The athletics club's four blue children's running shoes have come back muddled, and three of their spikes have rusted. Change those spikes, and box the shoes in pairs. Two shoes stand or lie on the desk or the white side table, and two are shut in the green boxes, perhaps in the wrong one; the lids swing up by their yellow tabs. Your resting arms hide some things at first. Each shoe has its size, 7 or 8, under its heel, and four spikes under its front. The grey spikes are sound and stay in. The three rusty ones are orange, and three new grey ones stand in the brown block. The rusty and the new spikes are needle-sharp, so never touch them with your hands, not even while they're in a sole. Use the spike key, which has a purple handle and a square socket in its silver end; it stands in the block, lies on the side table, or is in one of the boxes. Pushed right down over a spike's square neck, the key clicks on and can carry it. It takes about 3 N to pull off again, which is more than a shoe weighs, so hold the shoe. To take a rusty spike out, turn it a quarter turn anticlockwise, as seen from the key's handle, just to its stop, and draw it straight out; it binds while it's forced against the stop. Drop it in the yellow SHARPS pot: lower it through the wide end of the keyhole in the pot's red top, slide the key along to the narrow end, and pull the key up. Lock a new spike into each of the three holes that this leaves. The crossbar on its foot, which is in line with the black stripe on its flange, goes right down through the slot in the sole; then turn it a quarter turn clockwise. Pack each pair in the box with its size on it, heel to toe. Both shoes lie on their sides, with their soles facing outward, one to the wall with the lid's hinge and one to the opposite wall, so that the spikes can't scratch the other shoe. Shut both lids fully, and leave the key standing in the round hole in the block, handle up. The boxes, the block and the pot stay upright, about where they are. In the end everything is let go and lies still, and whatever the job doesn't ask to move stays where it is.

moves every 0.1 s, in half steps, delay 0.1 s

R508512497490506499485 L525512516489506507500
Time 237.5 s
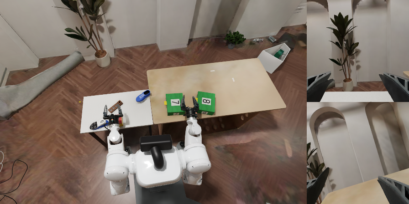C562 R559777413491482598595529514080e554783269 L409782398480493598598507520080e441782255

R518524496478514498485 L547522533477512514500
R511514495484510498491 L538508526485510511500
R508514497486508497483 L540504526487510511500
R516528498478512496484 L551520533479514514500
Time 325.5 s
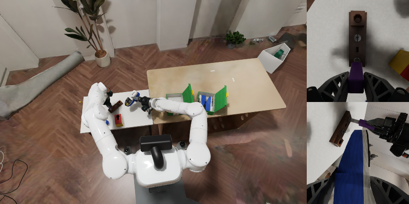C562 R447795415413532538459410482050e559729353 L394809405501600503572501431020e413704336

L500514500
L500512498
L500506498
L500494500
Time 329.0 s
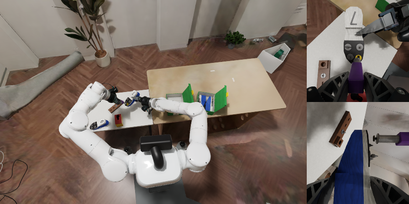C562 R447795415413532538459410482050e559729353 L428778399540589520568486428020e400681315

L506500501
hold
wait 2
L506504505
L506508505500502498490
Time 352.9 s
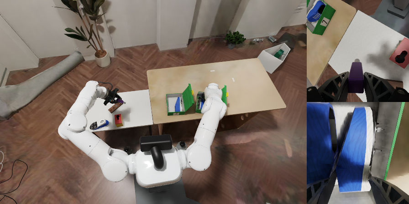C562 R599818424501597526402496519050e577705349 L427773400542589517434543438020e398682314

R505422507
R503418510
R505416513
R505446511
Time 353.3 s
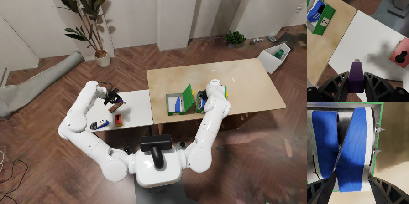C562 R599804425501597526402495519050e578696347 L427773400542589517434543438020e398682314

R503476508
R502496500
R502496502
R502496502
R502494502
R502494502
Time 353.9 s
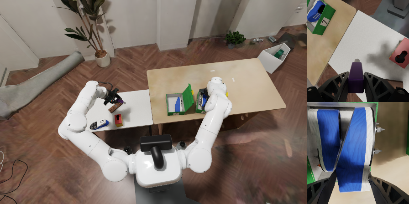C562 R599801426501596527402496519050e578693346 L427773400542589517434543438020e398682314

hold
hold
hold
R490458483
R479418466500498500490
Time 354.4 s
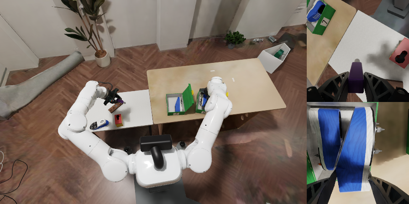C562 R599799424501597526402496520050e578689343 L427773400542589517434543438020e398682314

R469390465502496500490
R469388463502494500490
R465392462502494500490
R461394462
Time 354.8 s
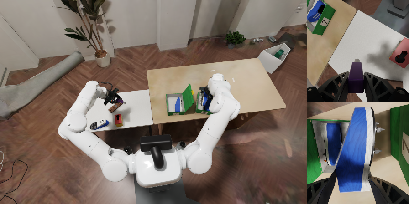C562 R593778416501596526401497516050e577672333 L427773400542589517434543438020e398682314

R454396461502496502490
R451398463502494502490
R443402464502492500490
R437406466502492500490e453442441
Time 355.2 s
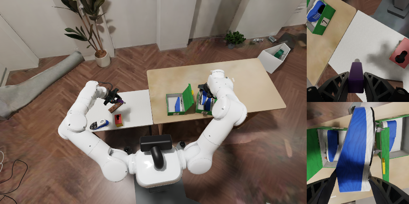C562 R584758408500596527401496512050e573659322 L427773400542589517434543438020e398682314

R432430475502492502490e448456457
R435454484502492500490
R433468483500492500490
R430492495500492500490
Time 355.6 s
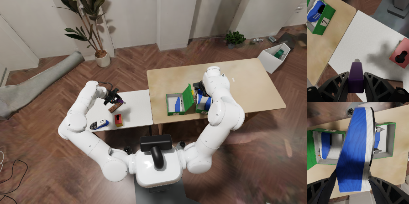C562 R571747404498596527400496507050e565652316 L427773400542589517434543438020e398682314

R429516507502492500490
R429532507500492500490
R456522502
R463530508
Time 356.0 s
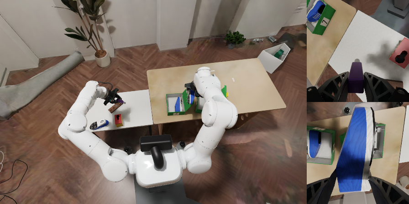C562 R559750405497596528400496503050e559651316 L427773400542589517434543438020e398682314

R458546516500496502490
R446558519500492502490
R465536511
R469538513e475516528
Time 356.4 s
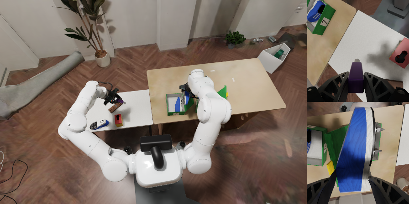C562 R551759408495596528400495499050e555654323 L427773400542589517434543438020e398682314

R466550521500498500490e474524538
R460564522
R473540513
R474542516500496500490
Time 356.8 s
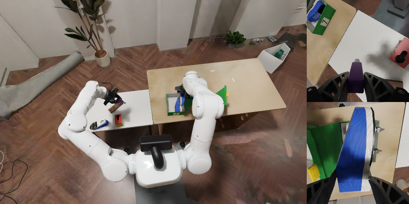C562 R546767411495596528400496498050e551658328 L427773400542589517434543438020e398682314

R470552523
R462568522498496502490
R475544514
R478544516
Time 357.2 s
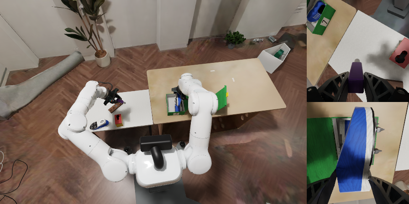C562 R540778415495596527400496496050e548664336 L427773400542589517434543438020e398682314

R474552524502498500490
R470564521
R479546514
R483536512
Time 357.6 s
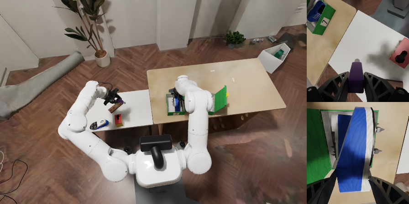C562 R536787419495596528400496495050e546671341 L427773400542589517434543438020e398682314

R485534515500498502490
R483534512
R487528511
R487522509
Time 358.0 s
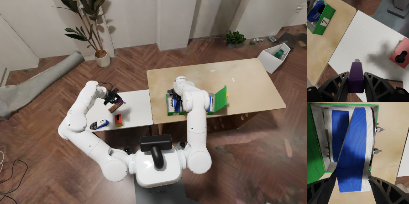C562 R534793422494596528400496494050e545676345 L427773400542589517434543438020e398682314

R489518507
R491516505
R491514507
R491514507
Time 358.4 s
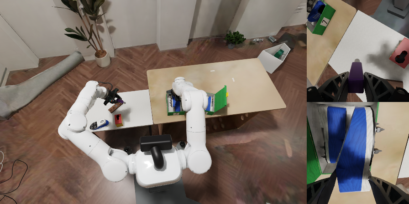C562 R532796423494596528400496494050e544678346 L427773400542589517434543438020e398682314

R491514505
R494510503
R496504502
R496500502
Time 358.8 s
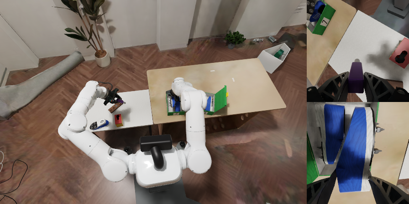C562 R532798423494596528400496494050e543680347 L427773400542589517434543438020e398682314

R496500502
R496500502
R496500502
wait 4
R500528500500498500490
R500556502
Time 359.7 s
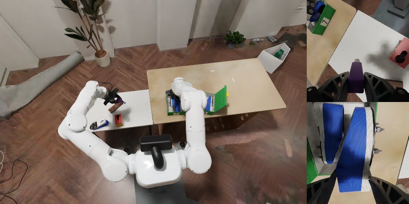C562 R531798424494596528400495494050e543681348 L427773400542589517434543438020e398682314

R500574496
R502572498
R502564498
R502558498
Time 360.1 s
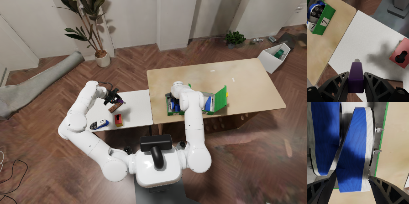C562 R531813424493596528400495493050e543690352 L427773400542589517434543438020e398682314

R500542498
R500530498
R500514500500498500514
R502506500500498500506
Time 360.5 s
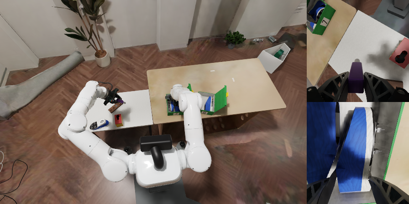C562 R531819424493596528400495493050e543695353 L427773400542589517434543438020e398682314

R502498500
R502498498
R505480494
R505466488
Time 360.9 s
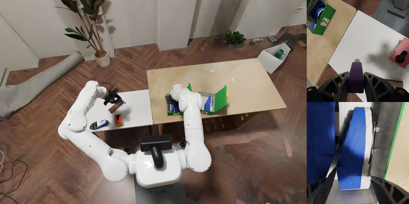C562 R531818423493596528400495493056e543693353 L427773400542589517434543438020e398682314

R507448489
R507440489
R507430493
R507426495
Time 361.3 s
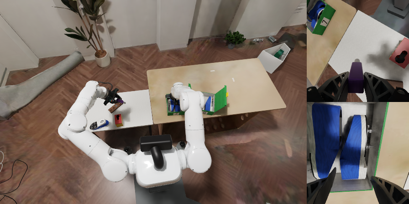C562 R531806422493596528400495492056e543686350 L427773400542589517434543438020e398682314

R506454497
R506484499
R507502495
R506502497
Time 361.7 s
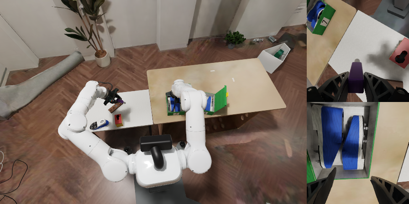C562 R531800422493596528400495492056e543680347 L427773400542589517434543438020e398682314

R506502497
R504502496
hold
hold
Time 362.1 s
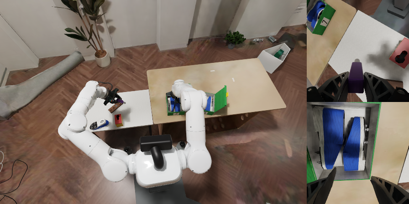C562 R532801421493596528400495492056e544680347 L427773400542589517434543438020e398682314

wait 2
R534466499490514497500
R571434497482528496500
R588408508486534495500
R586410504484534494500
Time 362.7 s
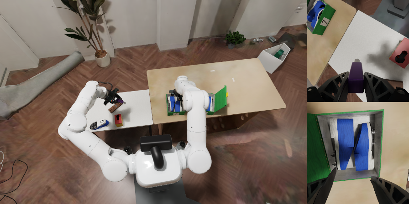C562 R543791419500598518400498509056e546677346 L427773400542589517434543438020e398682314

R550446507492562503500
R517480512503588510500
R502500500503598512500
R502502496501602514500
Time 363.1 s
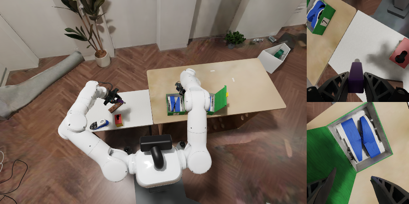C562 R549784420502599515420492559056e546675344 L427773400542589517434543438020e398682314

R500500496501600514500e518498500
R498500498501596514500e522498498
R529468493493570507500
R565434490486542497500
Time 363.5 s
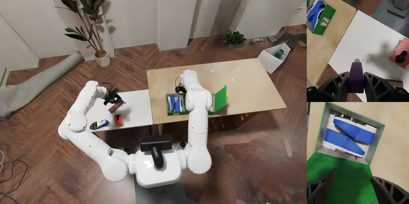C562 R552783418504599510473491596056e549675344 L427773400542589517434543438020e398682314

R584412504487534491500
R584412504487534491500
R550450507494520495500
R515486508500506498500
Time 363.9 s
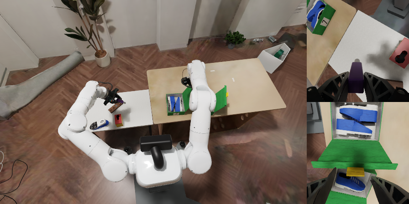C562 R567767418511599501493500600056e552674344 L427773400542589517434543438020e398682314

R496504502
R496502502
R496500502
R496500502
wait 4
R500528500500502502494
R502554500500502502494
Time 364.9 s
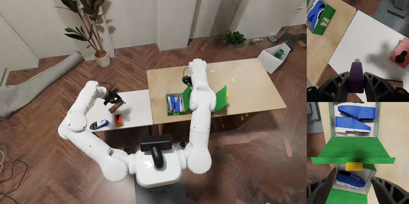C562 R567769419511599501493500600054e553676345 L427773400542589517434543438020e398682314

R506562497
R507554495
R504530496500500500482
R504512496500500500483
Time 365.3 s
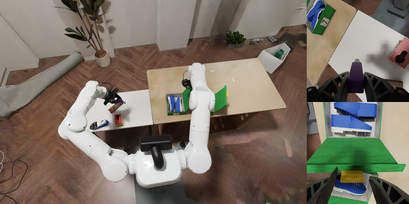C562 R568778419511599501494500600044e553679347 L427773400542589517434543438020e398682314

R498506498500500500489
R498506498
R498506498
R498506498
R472500495
R446496495
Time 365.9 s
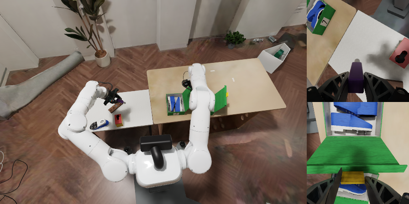C562 R568778419511599501494500600036e553679347 L427773400542589517434543438020e398682314

R420496492
R416500494
R430504493
R434512494
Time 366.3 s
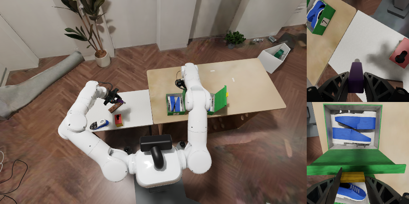C562 R553776418511599501494500600036e546677346 L427773400542589517434543438020e398682314

R432518493
R432520493
R436526492
R436532494
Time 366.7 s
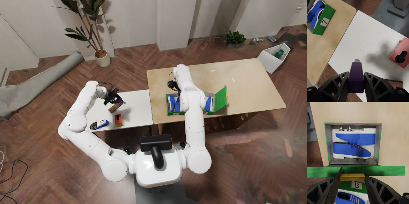C562 R540780417511599501494500600036e540679346 L427773400542589517434543438020e398682314

R438532494
R444540495
R446546495
R450546495
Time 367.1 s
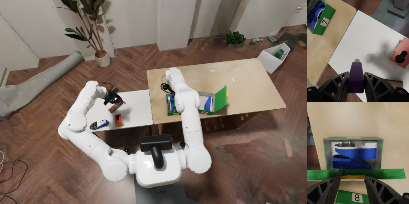C562 R528788416511599501494500600036e535683348 L427773400542589517434543438020e398682314

R456552496
R456558498
R460558496
R468560497e495546514
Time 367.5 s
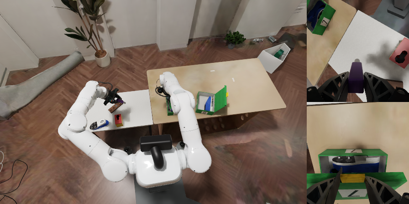C562 R520798416511599501494500600036e531691350 L427773400542589517434543438020e398682314

R472566497e499552514
R480550498
R488546499
R490548501
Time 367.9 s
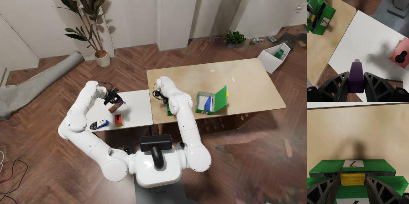C562 R516809415510599501494500600036e530699352 L427773400542589517434543438020e398682314

R492546499
R496534500
R498516500500500500516
R500506500500500500516
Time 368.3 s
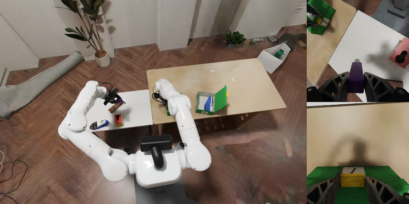C562 R515816415510599500494500600041e529705353 L427773400542589517434543438020e398682314

R500496504500500500511
R500492504
R498454502502500500508
R496414502502500500508
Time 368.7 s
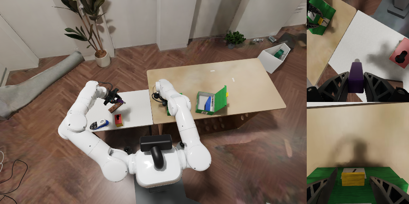C562 R515814414510599499494501600054e529702352 L427773400542589517434543438020e398682314

R495382508502500500525
R497378506502500500521
R497424506502500500512e513454489
R499472506e512484497
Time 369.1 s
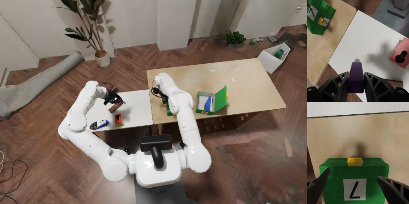C562 R513794415510599501494500600078e530691350 L427773400542589517434543438020e398682314

hold
hold
R502496502
R502496502
R502498502
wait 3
R530502499506514497500
R557508497511530495500
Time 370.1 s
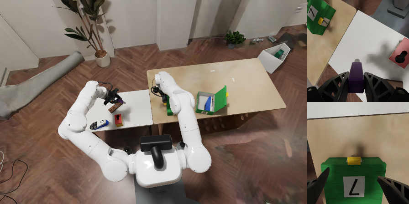C562 R515794416511599502498498600078e532688349 L427773400542589517434543438020e398682314

R571510489510538497500
R571512489510538497500
R571510489510536497500
R569512489510536497500
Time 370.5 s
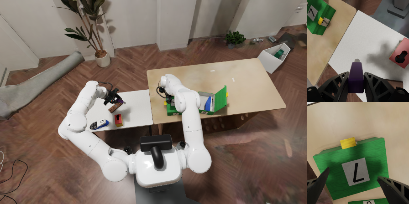C562 R529796415514599508524489596078e539683348 L427773400542589517434543438020e398682314

R571512489512538497500
R572512487512538499500
R572512487512536499500
R571512489512536499500
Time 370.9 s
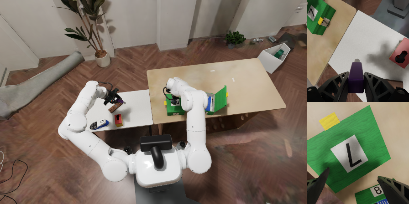C562 R543798414518597514549479585078e547680347 L427773400542589517434543438020e398682314

R569514489514536501500
R569514489514538501500
R570514487514538501500
R569512489514536501500
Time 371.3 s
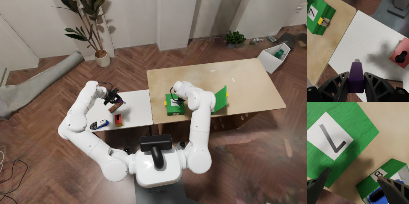C562 R557800413522596519569471566078e555679346 L427773400542589517434543438020e398682314

R571512489514534503500
R571514489516536504500e549502491
R571514489516536504500
R568514486516536506500
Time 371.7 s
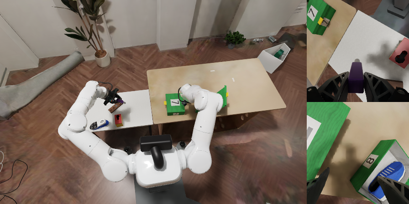C562 R571802412525594524584466543078e563679345 L427773400542589517434543438020e398682314

R569512489518536506500
R571514489516534504500
R569514489516534506500
R569514489518536506500
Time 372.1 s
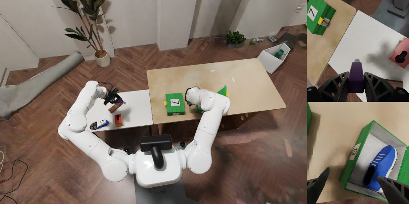C562 R585804411529591530592466516078e572681343 L427773400542589517434543438020e398682314

R566516486516532506500
R553514489514526505500
R543512488510522505500
R525510490504512502500
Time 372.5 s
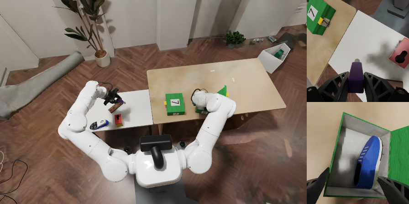C562 R596806410532589534595469494078e578683341 L427773400542589517434543438020e398682314

R521508492504510502500
R522506496506512503500
R525506494506512503500
R520506496506508503500
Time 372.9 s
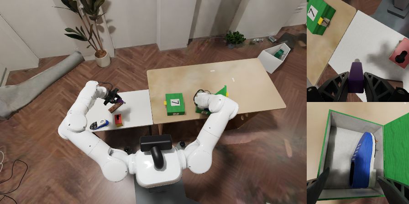C562 R600807410532588535595471487078e581684340 L427773400542589517434543438020e398682314

R519506494504508502500
R517506494504508502500
R515504495504508500500
R517504496502508500500
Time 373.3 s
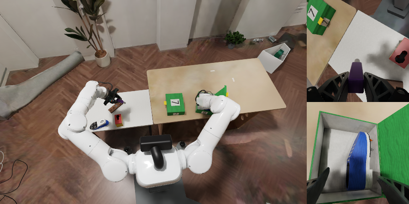C562 R603807410533587536594472482078e583685339 L427773400542589517434543438020e398682314

R509506495
R504504496
R502504496
R502502496
